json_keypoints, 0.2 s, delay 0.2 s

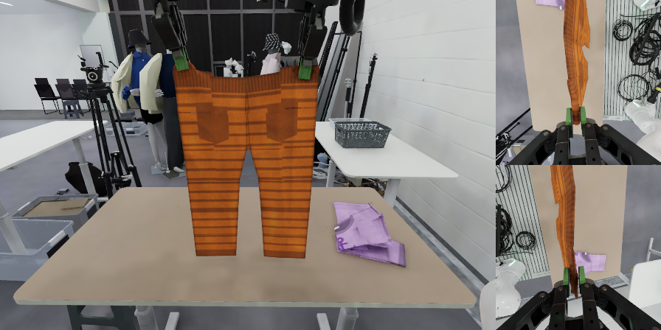R 375 -139 539, 17 8 -98, 98 -3 17, 13. L 367 106 558, 18 -16 -97, -98 -4 -18, 11. Camera -158 -32 563, 92 2 -40, 1 -100 -1
{"right": {"points": [353.7, -148.7, 656.7, 358.5, -138.4, 536.1, 390.7, -139.5, 541.7]}, "left": {"points": [345.1, 125.4, 674.5, 351.5, 105.5, 555.3, 382.4, 106.8, 560.9]}}

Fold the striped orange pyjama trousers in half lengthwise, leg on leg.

{"right": {"points": [354.1, -148.6, 655.6, 364.2, -138.6, 536.1, 384.2, -139.2, 539.4]}, "left": {"points": [345.0, 124.7, 674.2, 356.7, 105.1, 556.0, 376.5, 106.0, 559.5]}}
